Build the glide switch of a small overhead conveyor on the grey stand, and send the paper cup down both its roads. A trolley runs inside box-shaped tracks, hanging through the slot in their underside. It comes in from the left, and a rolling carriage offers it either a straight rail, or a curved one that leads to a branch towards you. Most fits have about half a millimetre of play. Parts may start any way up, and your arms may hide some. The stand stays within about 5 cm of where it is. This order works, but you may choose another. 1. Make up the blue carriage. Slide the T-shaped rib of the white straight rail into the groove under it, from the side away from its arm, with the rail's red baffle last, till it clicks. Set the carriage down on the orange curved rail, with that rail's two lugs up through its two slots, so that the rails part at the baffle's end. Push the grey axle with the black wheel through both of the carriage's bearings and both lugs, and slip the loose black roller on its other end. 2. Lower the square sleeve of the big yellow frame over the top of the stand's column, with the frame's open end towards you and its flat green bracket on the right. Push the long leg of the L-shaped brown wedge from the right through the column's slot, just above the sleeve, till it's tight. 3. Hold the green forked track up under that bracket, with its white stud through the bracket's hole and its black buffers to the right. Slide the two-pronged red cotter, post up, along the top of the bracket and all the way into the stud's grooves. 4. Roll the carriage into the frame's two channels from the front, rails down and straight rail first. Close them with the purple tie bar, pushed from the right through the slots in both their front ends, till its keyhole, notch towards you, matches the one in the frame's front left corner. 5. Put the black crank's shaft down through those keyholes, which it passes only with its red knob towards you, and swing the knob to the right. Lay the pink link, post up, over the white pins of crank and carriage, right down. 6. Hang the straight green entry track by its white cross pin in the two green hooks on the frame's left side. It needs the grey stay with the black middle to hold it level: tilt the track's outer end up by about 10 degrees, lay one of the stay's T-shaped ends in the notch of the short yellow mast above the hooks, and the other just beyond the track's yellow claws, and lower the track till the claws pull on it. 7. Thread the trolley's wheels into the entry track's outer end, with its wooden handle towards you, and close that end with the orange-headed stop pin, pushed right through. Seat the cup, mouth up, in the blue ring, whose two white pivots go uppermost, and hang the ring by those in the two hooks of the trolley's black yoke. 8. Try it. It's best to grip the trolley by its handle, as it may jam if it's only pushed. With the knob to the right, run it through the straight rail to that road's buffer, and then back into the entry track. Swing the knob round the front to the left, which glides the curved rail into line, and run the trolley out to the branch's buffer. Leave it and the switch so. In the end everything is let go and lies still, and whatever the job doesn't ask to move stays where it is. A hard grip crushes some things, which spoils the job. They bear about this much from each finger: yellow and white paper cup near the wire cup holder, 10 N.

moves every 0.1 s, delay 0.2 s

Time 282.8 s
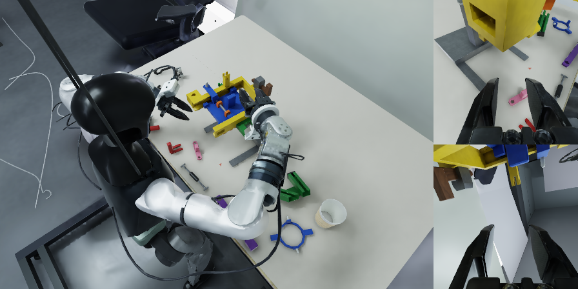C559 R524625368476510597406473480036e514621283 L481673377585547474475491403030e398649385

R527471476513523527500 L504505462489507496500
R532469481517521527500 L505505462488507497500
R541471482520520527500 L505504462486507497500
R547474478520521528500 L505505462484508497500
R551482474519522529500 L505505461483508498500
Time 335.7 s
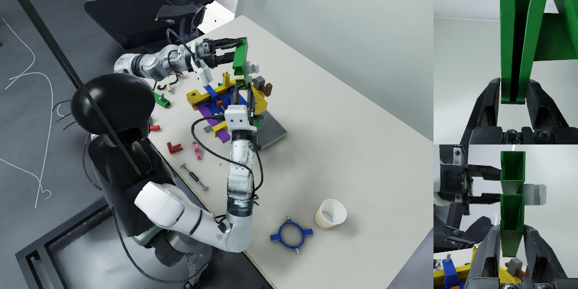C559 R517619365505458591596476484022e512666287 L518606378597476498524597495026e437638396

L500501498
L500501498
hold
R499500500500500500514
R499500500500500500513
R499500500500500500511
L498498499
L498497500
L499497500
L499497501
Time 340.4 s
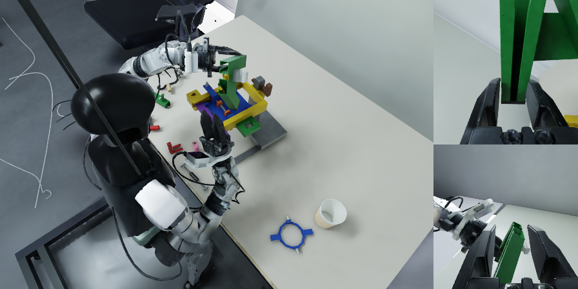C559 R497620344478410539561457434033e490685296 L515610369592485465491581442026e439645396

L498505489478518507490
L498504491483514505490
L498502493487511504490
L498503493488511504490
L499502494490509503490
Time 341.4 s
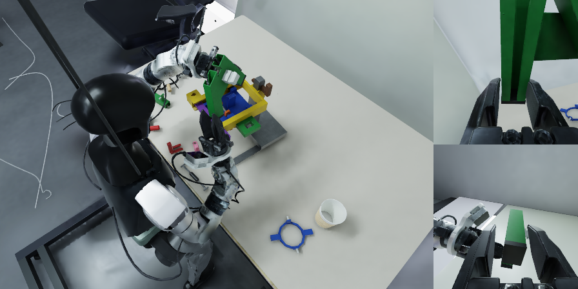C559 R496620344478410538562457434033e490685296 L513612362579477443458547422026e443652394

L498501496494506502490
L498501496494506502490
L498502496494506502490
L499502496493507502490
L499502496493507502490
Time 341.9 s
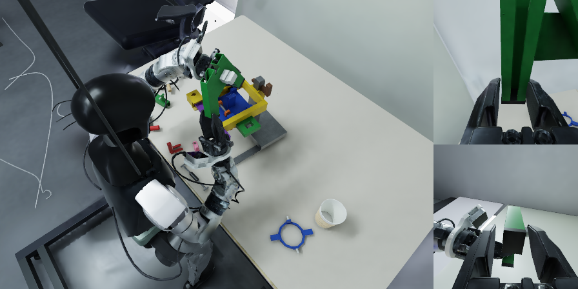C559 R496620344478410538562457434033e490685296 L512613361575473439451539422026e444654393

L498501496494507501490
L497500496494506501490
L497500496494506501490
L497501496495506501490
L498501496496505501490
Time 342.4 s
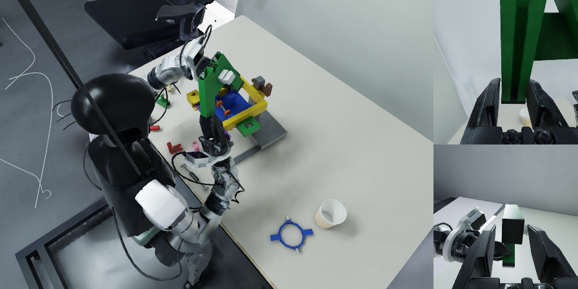C559 R496620344478410538562457434033e490685296 L512613360571469436445532423026e444656392

L499500498497504501490
L499500498498503500490
hold
L499500497
L500500498
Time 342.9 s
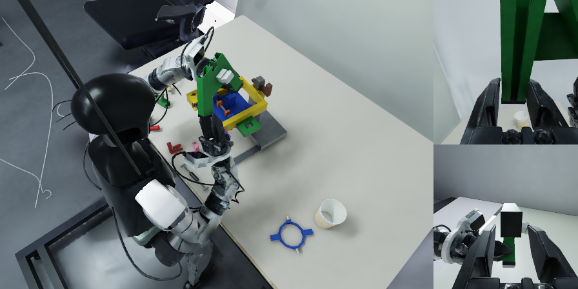C559 R496620344478410538562457434033e490685296 L511613359569468435442529424026e445657392

hold
hold
hold
hold
hold
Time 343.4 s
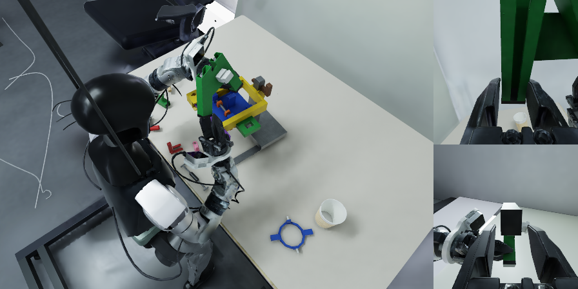C559 R496620344478410538562457434033e490685296 L511613359568467434441528425026e445657392

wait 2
R499495502
R498490504500501500500
R496485507
R495483509
R495486507
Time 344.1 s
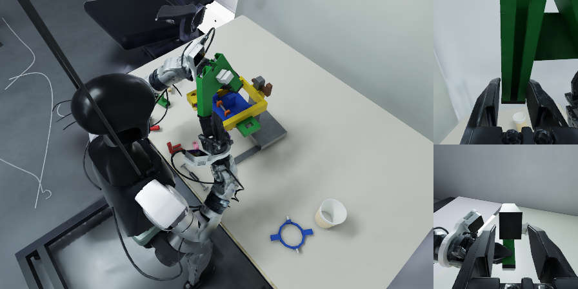C559 R496617345479410538561457434033e490685297 L511613359568467434441528425026e445657392

R497491506
R498496503
R499498502
R499499501499500499467
R499500501499500499467
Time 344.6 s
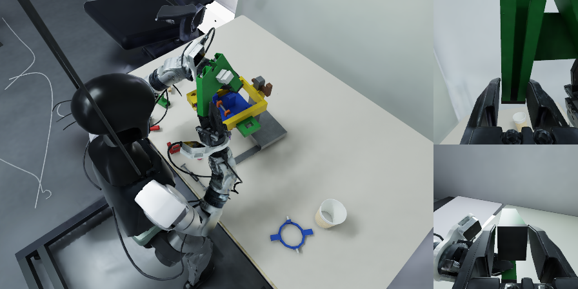C559 R495613347479410538561457434033e492684300 L511613359568467434441528425026e445657392

R499499500500500500480
R499499500500500500480
R499500500500500500480
hold
hold
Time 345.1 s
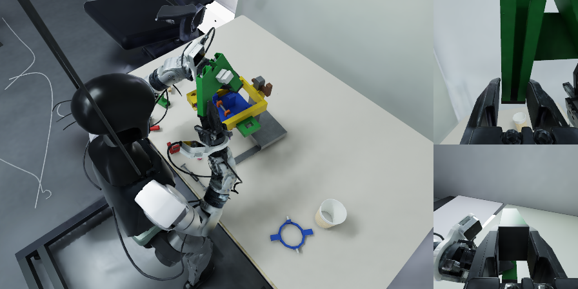C559 R495613347479410539561457434022e492684300 L511613359568467434441528425026e445657392

hold
hold
L500501500500499500514
L500501500500499500513
L500500500500500500511
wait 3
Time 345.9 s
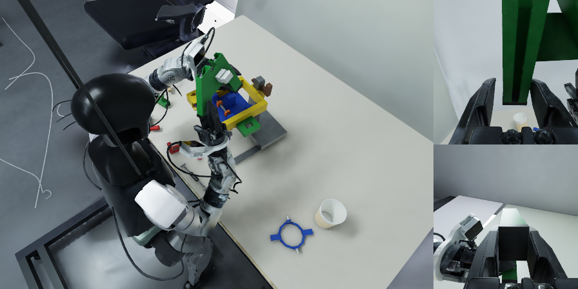C559 R495613347479411539561456434022e491684300 L511613359568467434441528425037e445657392

hold
L495503505
L491505508
L489504509
L491500503
L492499501
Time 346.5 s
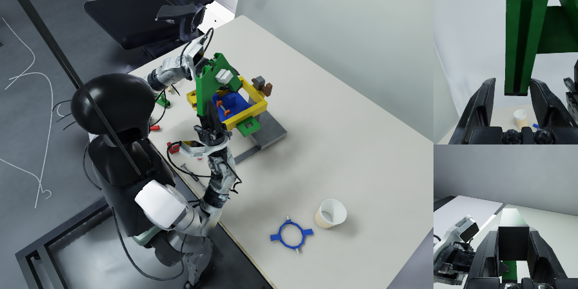C559 R495613347479411539561457434022e491684300 L510615362569468435441527424037e443658392

L492500502
L491501504
L491500503
L491500503
L492500502
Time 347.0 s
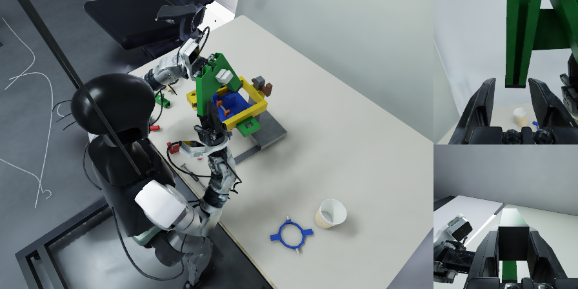C559 R495613347479410539561457434022e491684300 L508616364569468435441527424037e440658393

L494499500
L496498498
L496498497
L497499498
L497499498
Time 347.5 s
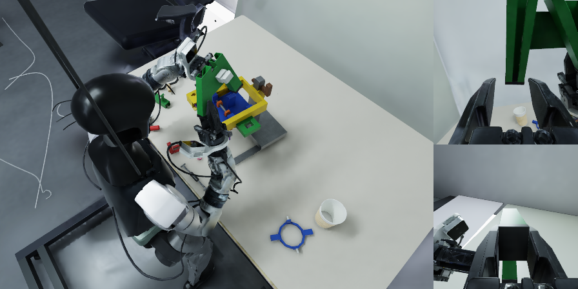C559 R495613347479410539561457434022e491684300 L506616365569468435441528424037e439659393

L498499499
hold
hold
hold
hold
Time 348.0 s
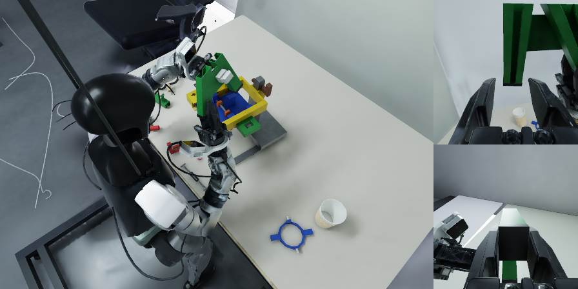C559 R495613347479410539561457434022e491684300 L506616365568467434441528425037e437659393

L493506507502499500500
L485512514504498500500
L473523521509497501490
L464528522513498500490
L459534517519499502494
L457534512522501503500
L456536504525504507500
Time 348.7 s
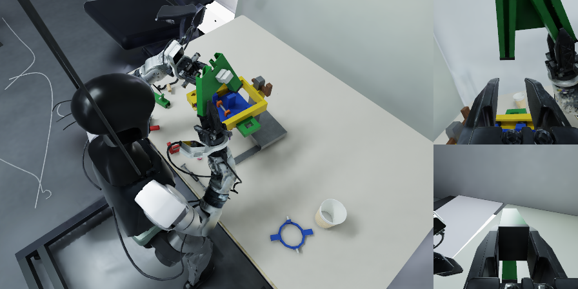C559 R495613347479410539561457434022e491684300 L494628373571478433442535427029e425660393

L456538500526506510500
L459542497526509515500
L461544497525510518500
L471551500519507522500
L478555503515503524500
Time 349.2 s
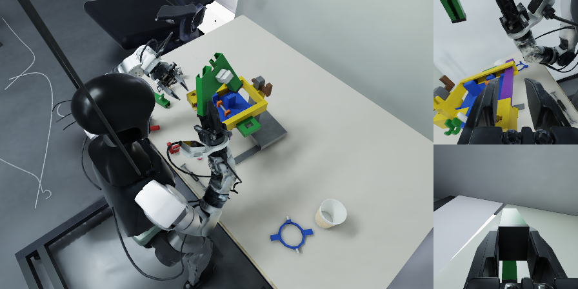C559 R495613347479410539561457434022e491684300 L475646374563518425427546449029e409657390

L484559505510499525500e487487496
L485561506508497526500e489486497
L483562505506496526500
L481561505505496525500
L476560503505497524500
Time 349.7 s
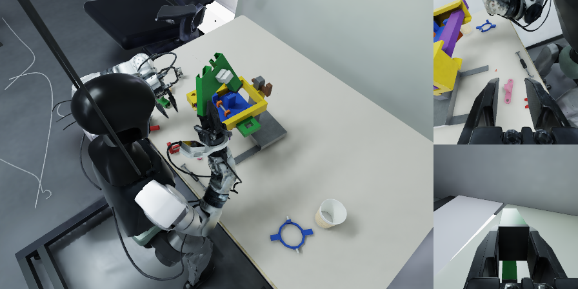C559 R495613347479410539561457434022e491684300 L466671375549550429413524457029e403652388

L473559501505497524500e496494498
L481548496504498517500e498495499
L490537492503498511500
L497521493501499505500
L498510495500500503500
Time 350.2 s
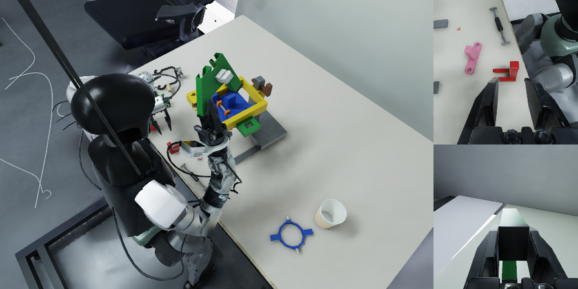C559 R495613347479410539561457434022e491684300 L458692374535566434411502455029e402651387

L498504499
L498503500
L498503500
L498503500
L499502501
L499502501
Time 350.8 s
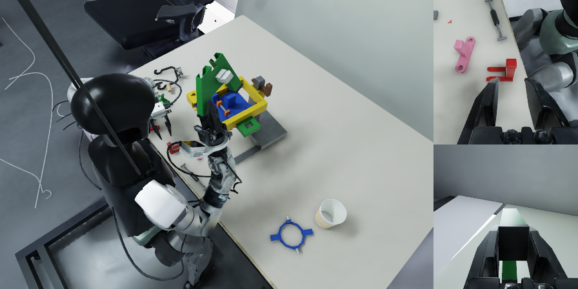C559 R495613347479410539561457434022e491684300 L458694372533567434410501456029e402652387

hold
hold
hold
L503505497
L506510494
L506510494
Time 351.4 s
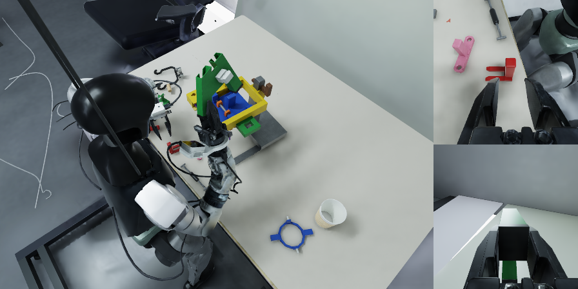C559 R495613347479410539561457434022e491684300 L457695372533567434410500455029e402653387

L504508493
L503506492
L504505491
L504504492
L503504493
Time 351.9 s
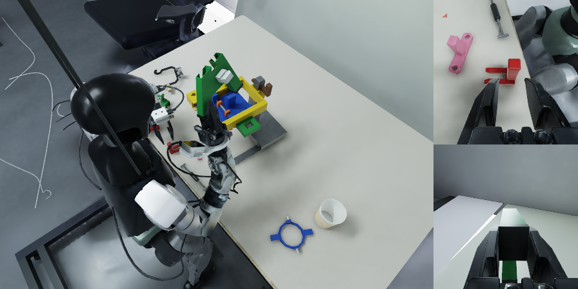C559 R495613347479410539561457434022e491684300 L459699370533568434411499454029e403656387

L502503493
L503503493
L502501494
L502500496
L501499497501501499472
